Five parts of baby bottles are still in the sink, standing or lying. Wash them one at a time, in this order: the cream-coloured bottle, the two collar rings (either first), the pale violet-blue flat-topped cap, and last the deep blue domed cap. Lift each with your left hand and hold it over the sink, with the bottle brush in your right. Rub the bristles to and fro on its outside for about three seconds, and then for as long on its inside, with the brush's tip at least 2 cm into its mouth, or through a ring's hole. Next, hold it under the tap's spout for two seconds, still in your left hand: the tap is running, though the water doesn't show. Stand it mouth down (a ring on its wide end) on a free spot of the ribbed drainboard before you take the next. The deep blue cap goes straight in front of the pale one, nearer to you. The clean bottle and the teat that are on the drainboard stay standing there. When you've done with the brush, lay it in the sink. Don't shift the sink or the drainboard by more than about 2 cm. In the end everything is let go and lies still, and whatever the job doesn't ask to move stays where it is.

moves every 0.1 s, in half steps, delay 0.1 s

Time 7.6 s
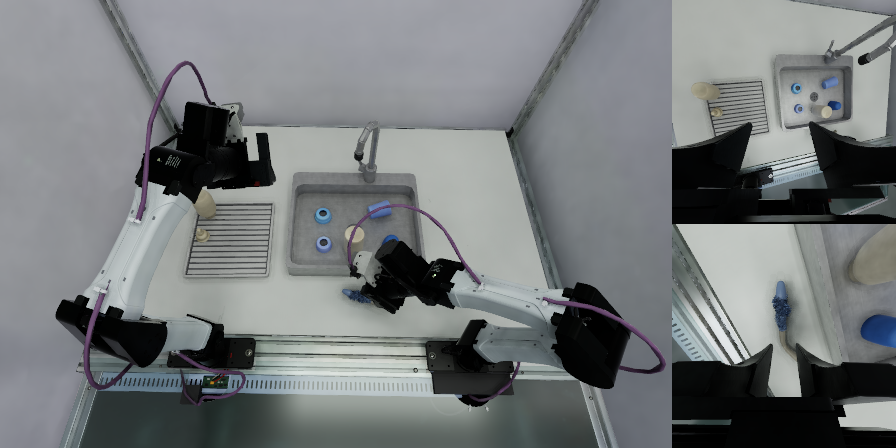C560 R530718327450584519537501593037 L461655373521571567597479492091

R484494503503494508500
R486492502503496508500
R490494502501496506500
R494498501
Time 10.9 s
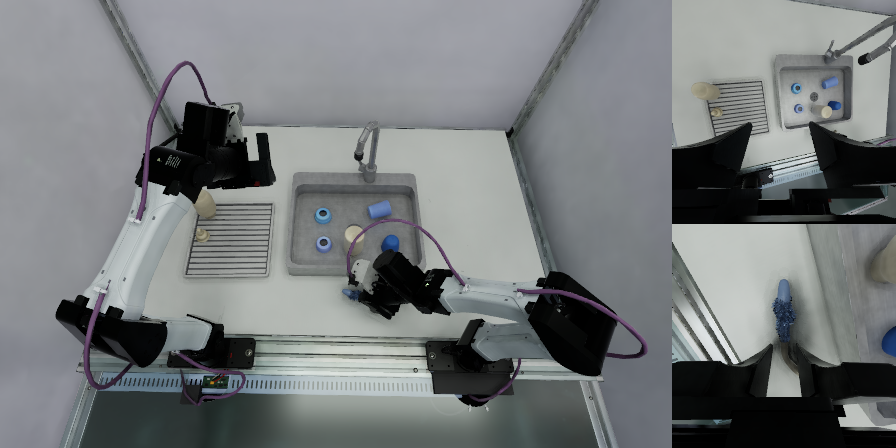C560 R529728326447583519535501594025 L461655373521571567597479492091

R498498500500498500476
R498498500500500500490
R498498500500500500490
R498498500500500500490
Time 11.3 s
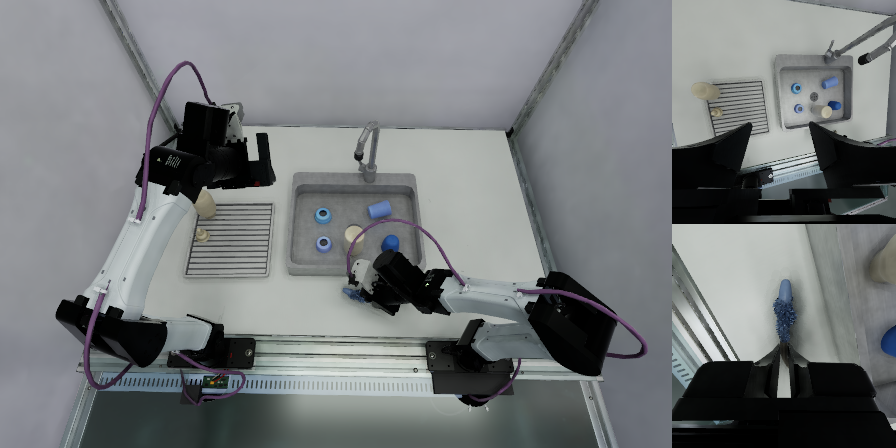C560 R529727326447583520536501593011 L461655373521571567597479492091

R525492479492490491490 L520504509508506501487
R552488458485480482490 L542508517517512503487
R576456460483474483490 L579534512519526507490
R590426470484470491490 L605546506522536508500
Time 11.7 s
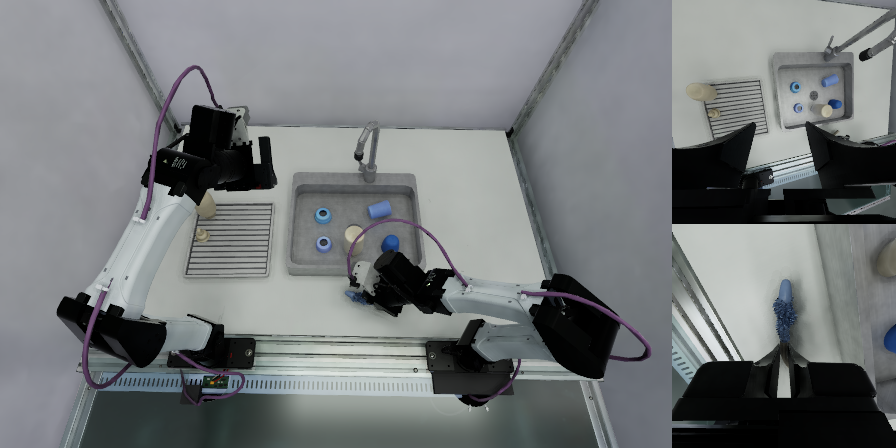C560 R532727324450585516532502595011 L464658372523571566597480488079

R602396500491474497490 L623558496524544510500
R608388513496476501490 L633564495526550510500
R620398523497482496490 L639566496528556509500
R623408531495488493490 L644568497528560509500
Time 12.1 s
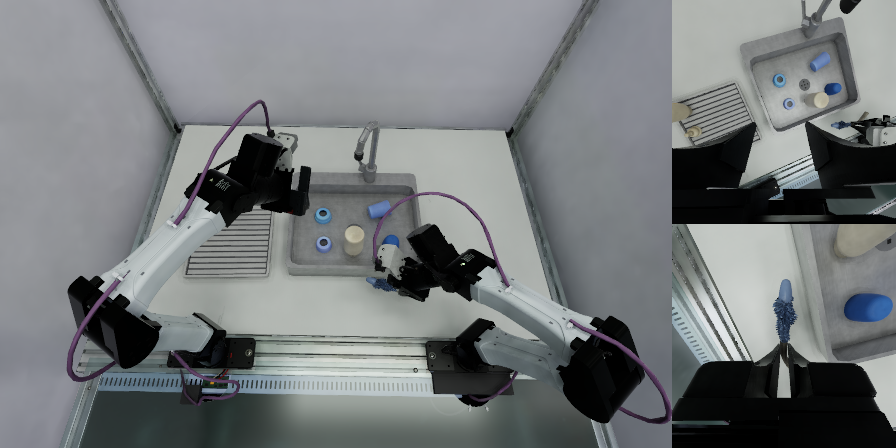C560 R549709332450585517531499595011 L485674367537571560591487460078

R621420542491494494490 L644572499528560509500
R613428553489498494490 L646574497528562507500
R601438567488502500490 L631578497523554504500
R592440575491506506490 L615580498519548503500
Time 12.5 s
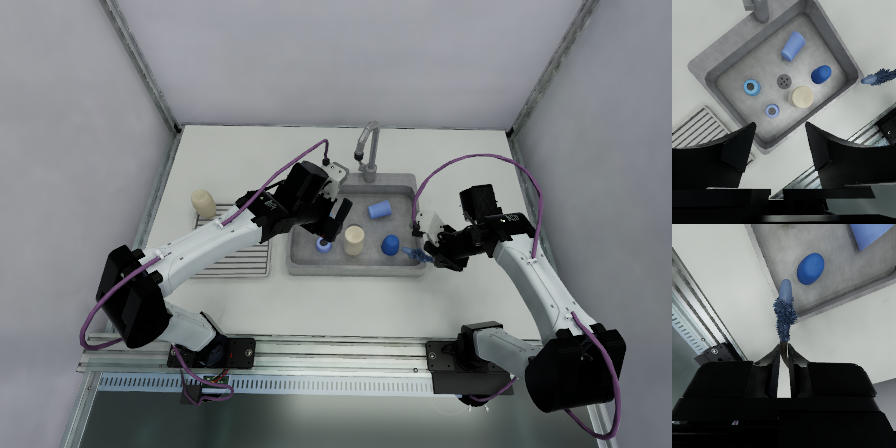C560 R567698344456588520539498592011 L503688364547571553577496437078

R581442581496510513490 L582568502513534502500
R573444582501512516490 L558554504508522501500
R552452562501510518490 L536524508509514496500
R534460543503506518490 L524502508509508494500
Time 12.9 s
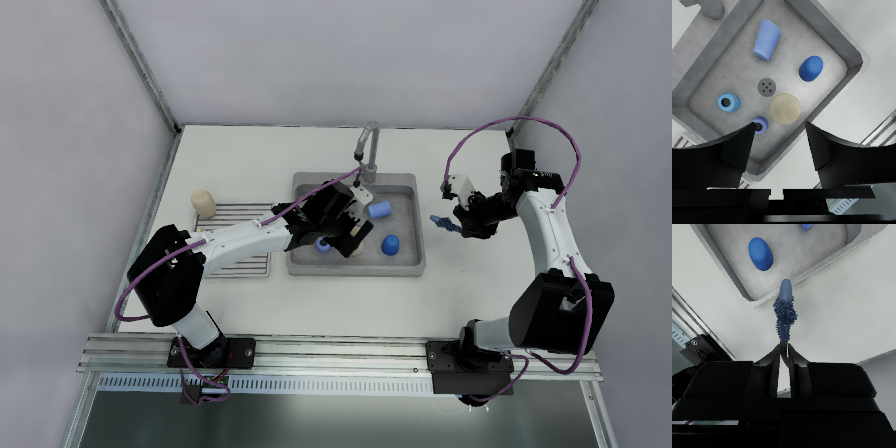C560 R583690361459588525548498587011 L513701363551573546567501425078

R511474514501502516490 L517492507507506493500
R493482495498498514490 L517490505505506493500
R486486488498496513490 L515490503505506495500
R483488487498496513490 L513492502505506495500
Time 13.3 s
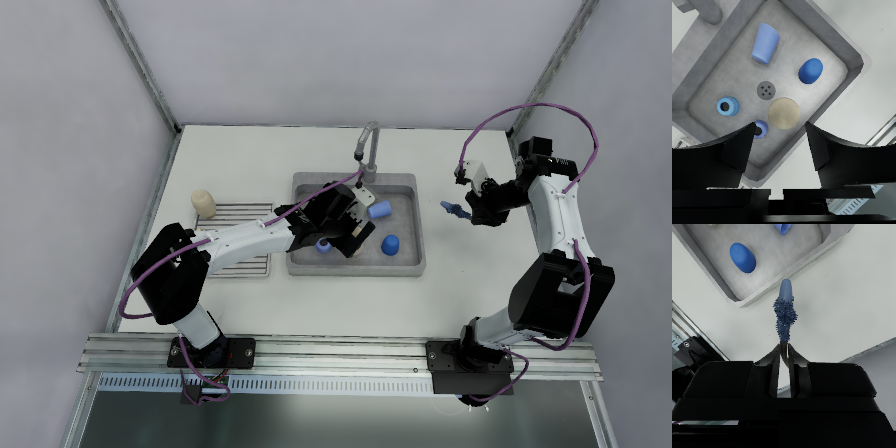C560 R588688366457586528551498586011 L514702363552572547566502425078

R486488488498496511490 L511494502503504495500
R486488490498496511490 L508496501
R488490492498498511490 L504500497
R493494493499500506490
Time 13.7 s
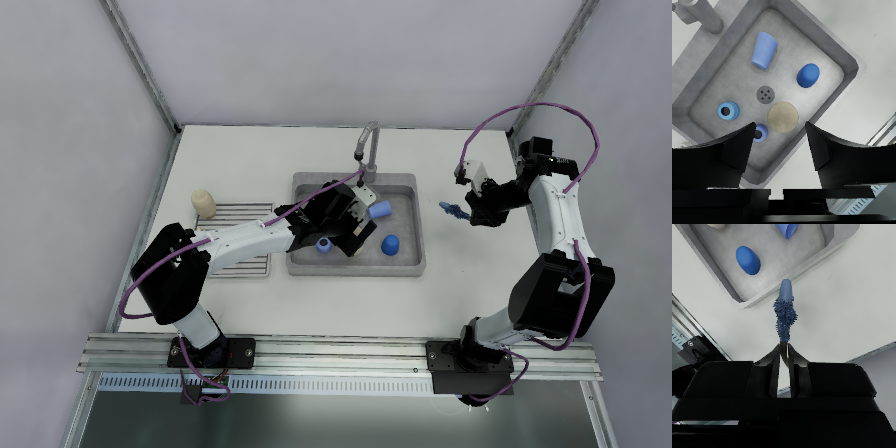C560 R586686365454585527550500587011 L516701364555569547564502423078

R497498494
hold
hold
hold
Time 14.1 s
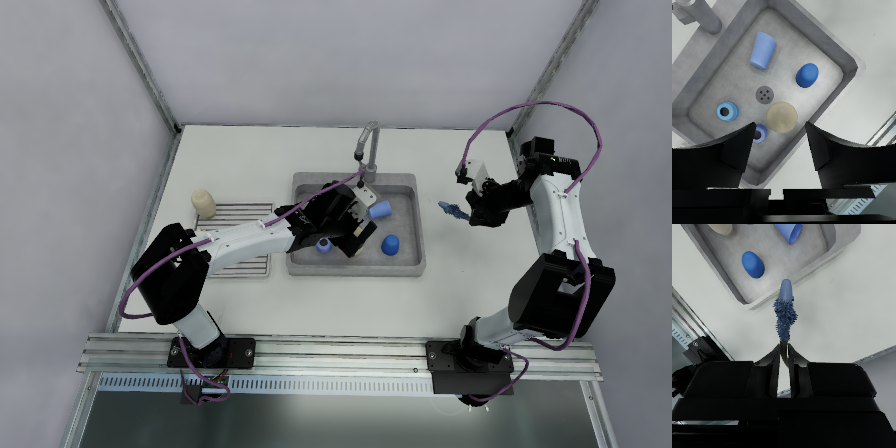C560 R586686365453584526550501587011 L516701364555569547564501423078

hold
L509512506502500498500
L521524515505500495500
L523542516504500497500
L521556515500500500500
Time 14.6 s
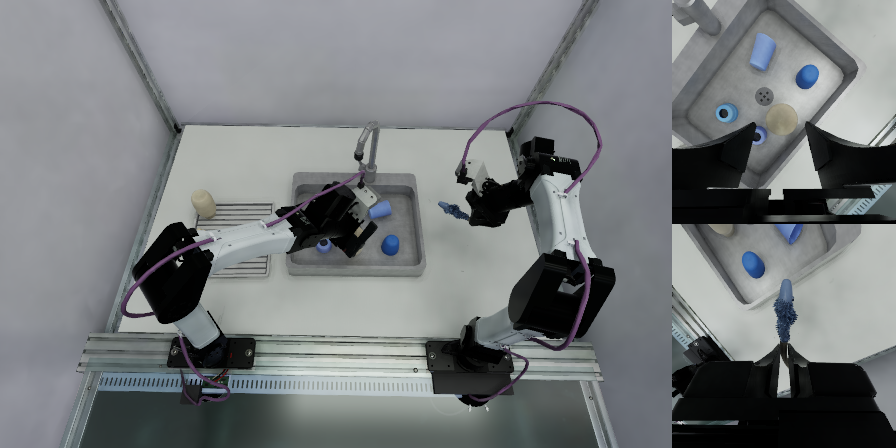C560 R586686364453584526550501587011 L517704365555569547564501423078

L514550512
L510538508500498502500
L507518507
L508504509
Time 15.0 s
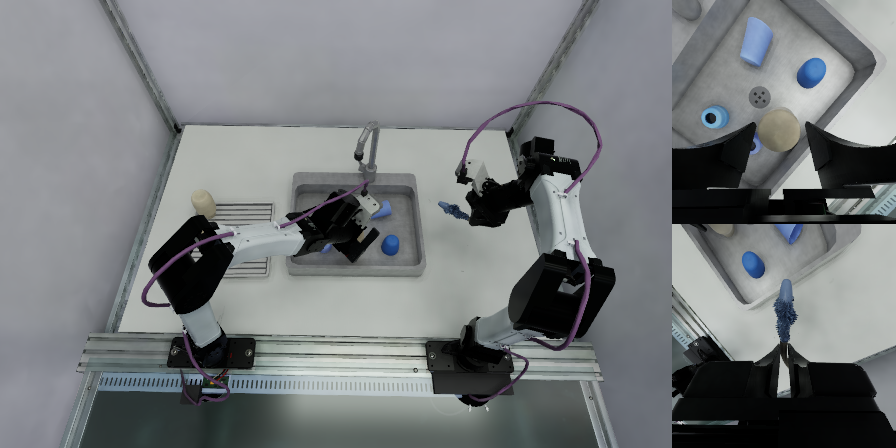C560 R586686364453584526550501587011 L518711365554571546563501423078

L503498508
L501498508
L501498508
L499498508
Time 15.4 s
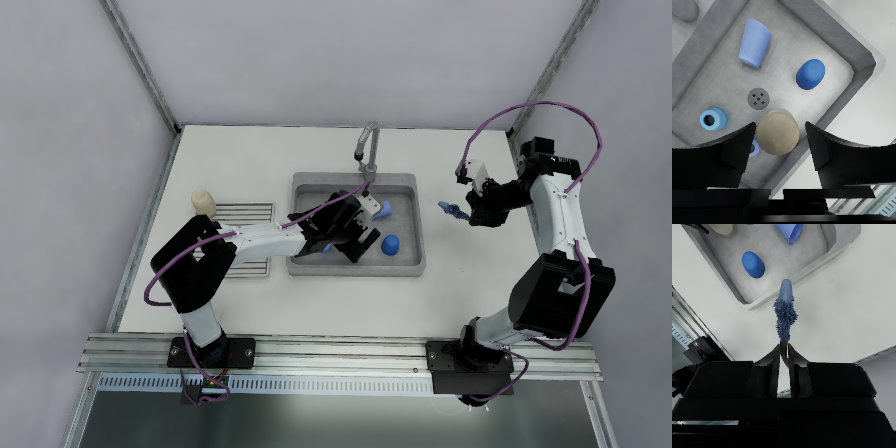C560 R586686365453584526550501587011 L519712365555570546563501423078

L499500506
L501498506
L501498506
L501498504
L501496504
L501494504
L501494504
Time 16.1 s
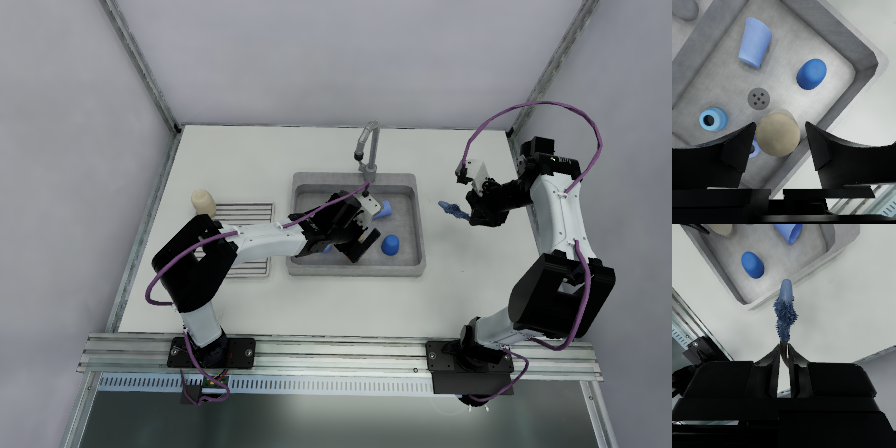C560 R586686365453584526550501587011 L519712365554570546563502423078

L503494504
L502496502
L502496502
L502494502
L502496502
L502496502
L502496502
L502496502
L502496502
L502496502
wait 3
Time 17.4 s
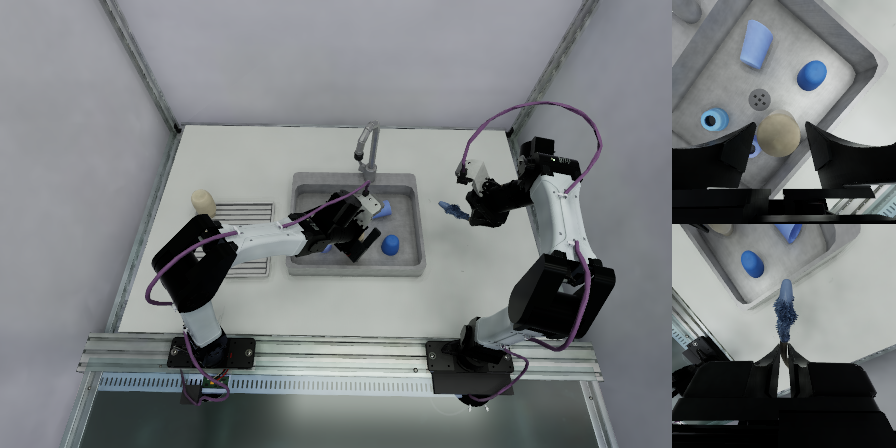C560 R586686365453584526550501587011 L519712366554570547564502423078

hold
L500500500500500498460
L500500500500500498460
L500500500500500500460
L500500498500500500460
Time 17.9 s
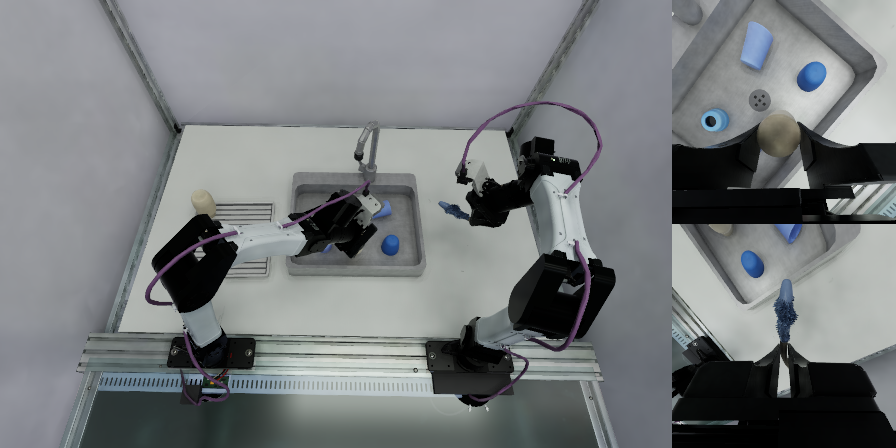C560 R586686365453584526550501587011 L519711366554570547564502423052

L500502498498500500460
L498502498498500500460
L503480493495498495490
L508460488490498492490
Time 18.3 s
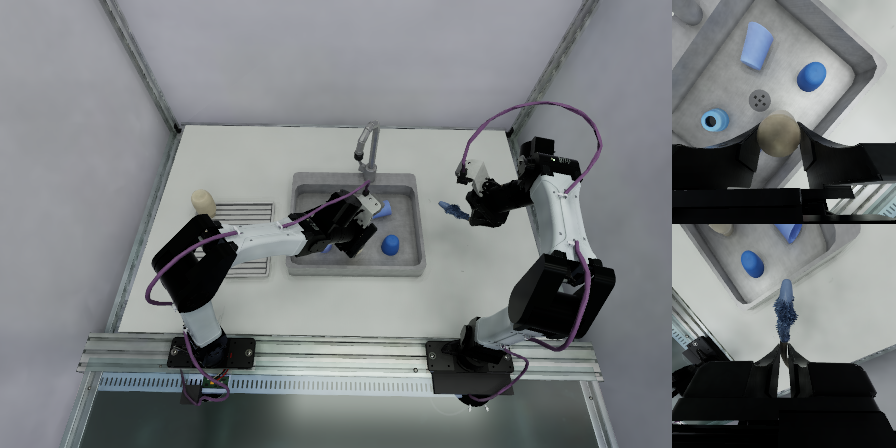C560 R586686365453584526550501587011 L519711366554570547564502423052

L511430494483488473490
L512404500480482455490
L501398504470472436490
L484400513464464425490
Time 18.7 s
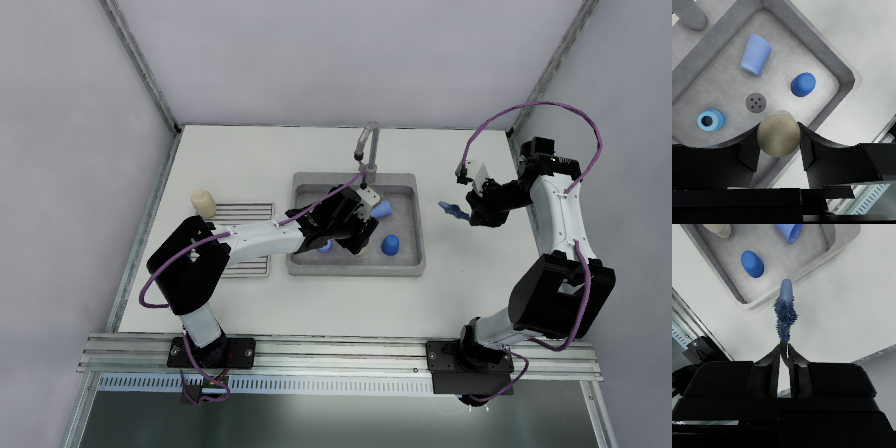C560 R586686365453584526550501587011 L521704365559566546568490427052

R476504523509504505490 L472420515459462418490
R453506545518508509490 L465440506452466415490
R404512552523502516490 L468444502450472411490
R363512555526494522490 L470436503451478407490
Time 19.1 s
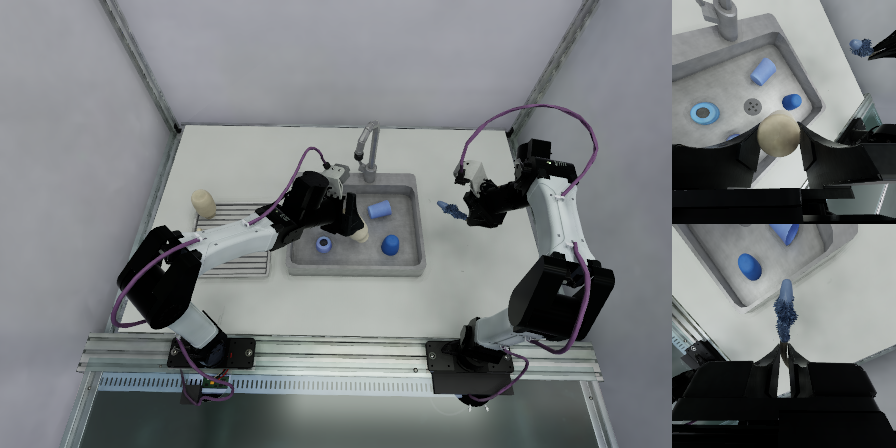C560 R582689367453583530552499585011 L515694369571549550570448451052

R333516544524488530490 L468436504453482407490
R321520536520486535490 L465438500455486408490
R331526522512488534490 L463456498457490420490
R342526514506488532490 L463470496460494432490
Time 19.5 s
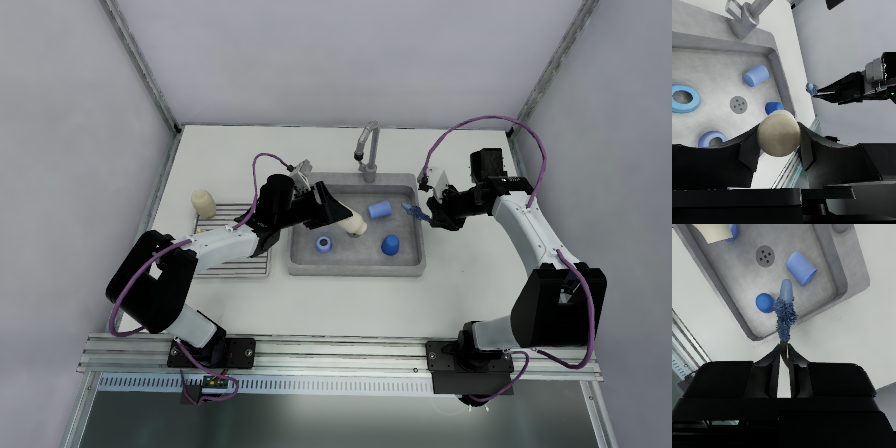C560 R561695368444577530545498589011 L510690372579533552551418474052

R375508516505490526490 L471482497469498449490
R398496520503490520490 L477500494475500464490
R434492520502494514490 L488508490484504478490
R458492516502496510490 L494506487490504488490
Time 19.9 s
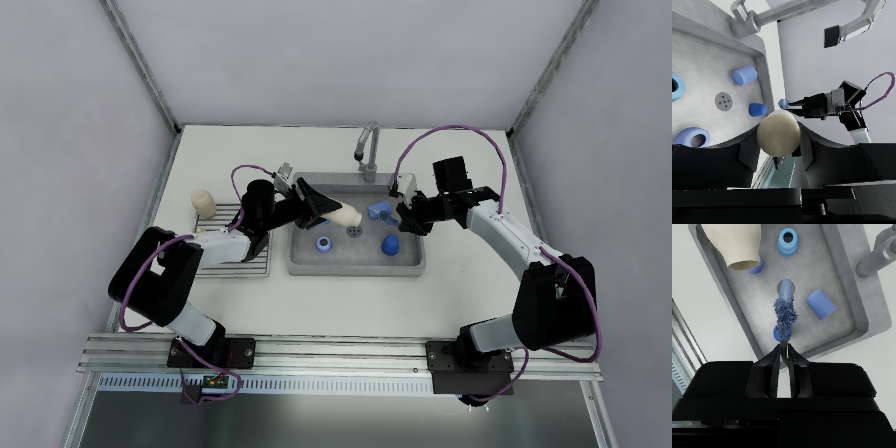C560 R543699368436572526540502592011 L506687373583520552529405491052

R472488515504498509490 L496504489495504493490
R476488514503498508490 L494508491
R478488514503496508490 L492512491
R478490512503496508490 L492514489
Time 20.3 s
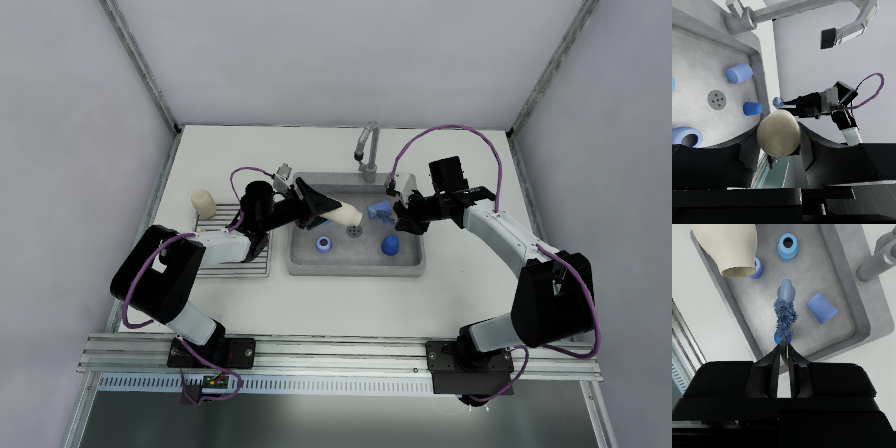C560 R542699368436572527541502591011 L506685373584518551525404491052

R480490512503496506490 L492516491
R483488509503496506490 L495512495
R489488508505498503490 L498506498
R495490507
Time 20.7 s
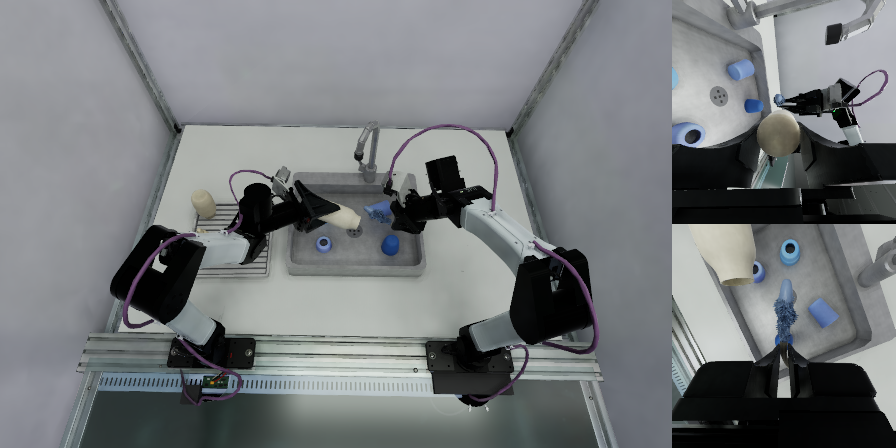C560 R540698369434570526539503592011 L505687371585519550526404493052

R498494502
hold
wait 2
R447482509504484501490
R392466519509470503490
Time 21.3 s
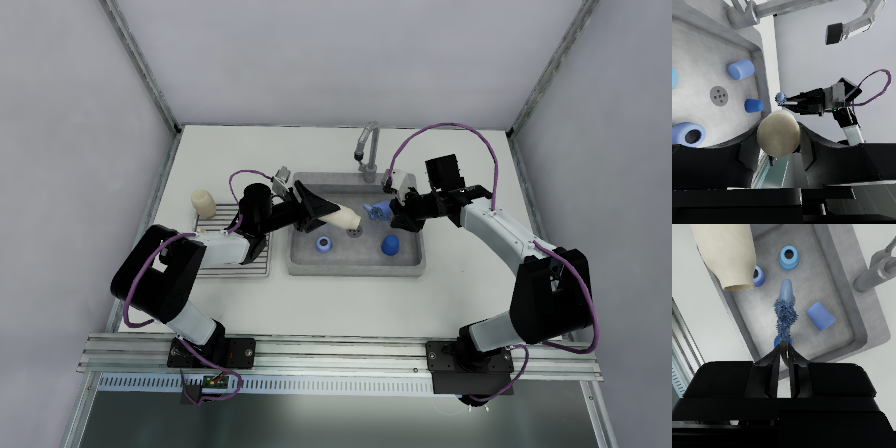C560 R539697370433569527539502592011 L505687371585518550525404492052

R382466521509468503490
R409484512504474501490
R445500510500486500490
R451502513498488500490
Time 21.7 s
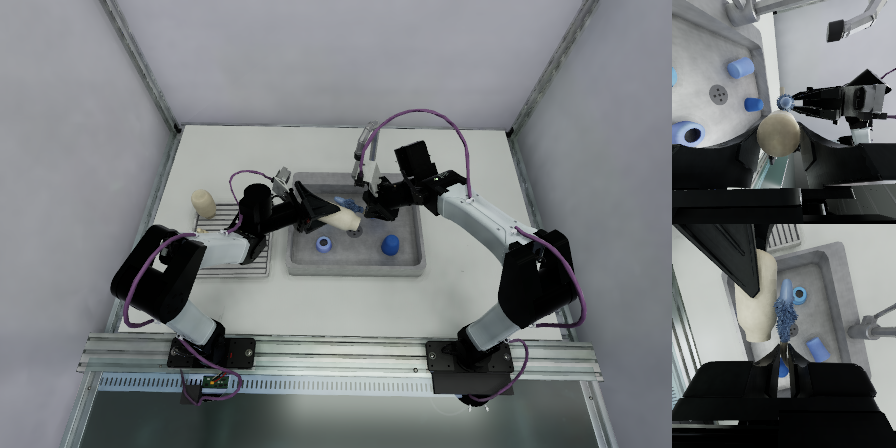C560 R522691374427566520524497597011 L505687371585519549525404493052

R471504507498492498490 L499500504
R493510497498498498490 L499500504
R539518481493506497490 L499500504
R564526470491512495490
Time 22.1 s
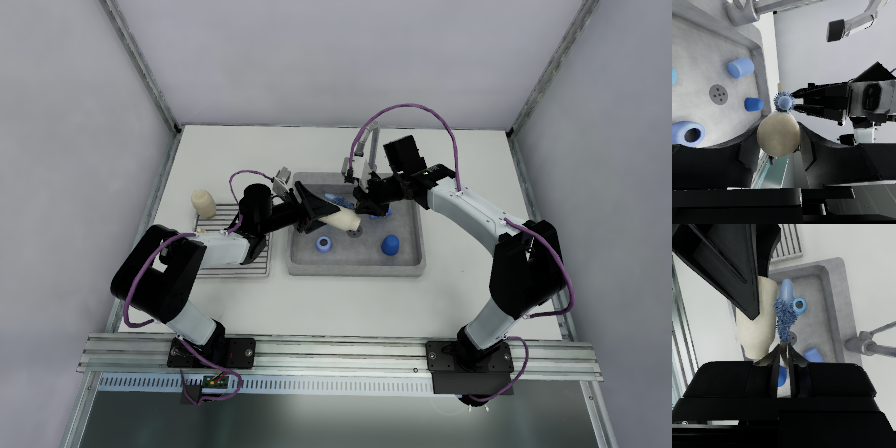C560 R517690375426565518520496598011 L505687371585519549525404493052

R562524469491512495490
R546518476493508495490
R499504492498498498490
R468504504498492498490
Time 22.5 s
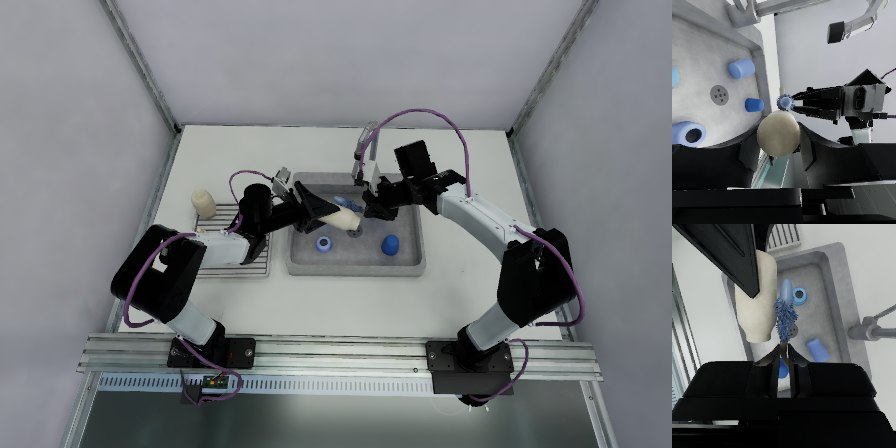C560 R522691373427566520524497597011 L505688371585519550526404493052

R461502507500490498490
R461502511500490498490
R503514495495500497490
R539522481493506495490
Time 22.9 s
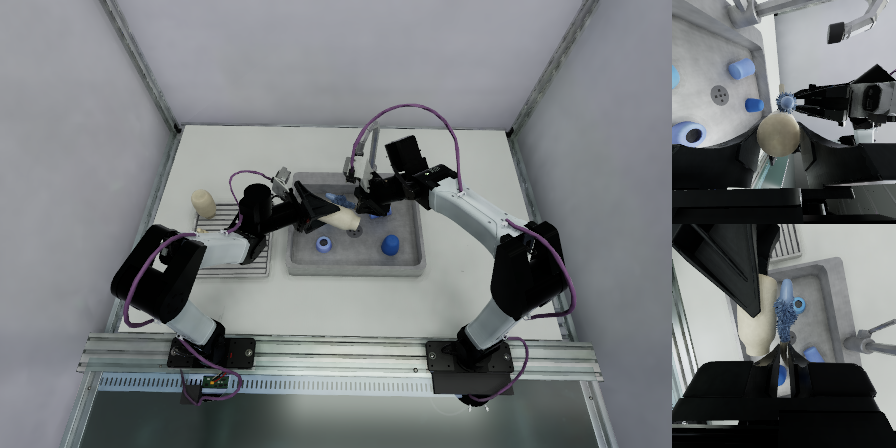C560 R517690375426565518520495598011 L505688371585519550526404493052

R558526473491510495490
R569530463491512494490
R538518475493506495490
R505508491495500497490
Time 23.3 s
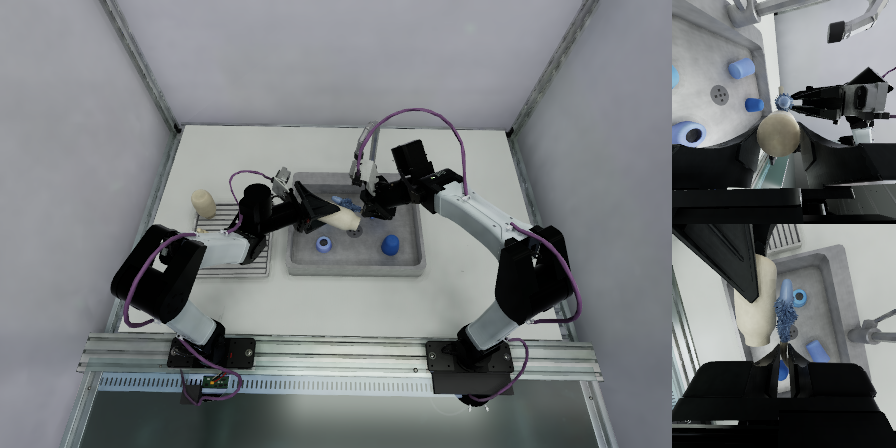C560 R522692373427566520523497597011 L505688371585519549526404493052

R472504505498492498490
R454500514500490498490
R471504507498492498490
R497512494495498497490
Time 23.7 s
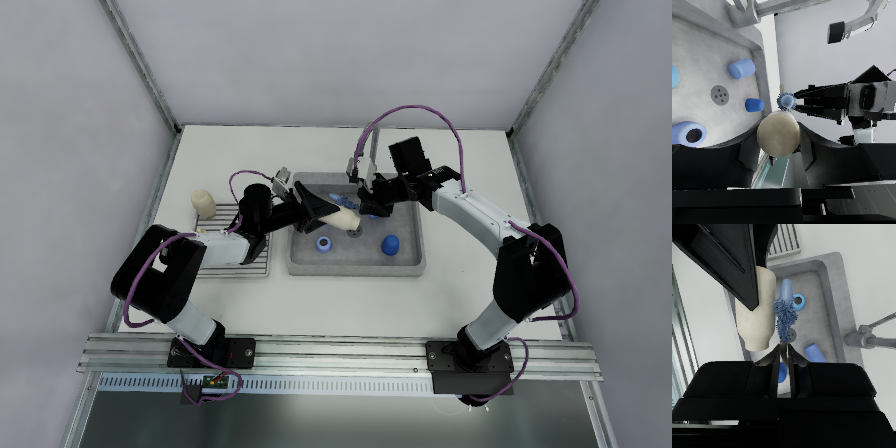C560 R516690375426565518520495598011 L505688371585519550526404493052

R541522481493508495490
R565528468491512495490
R563528468491512495490
R548518473491508495490
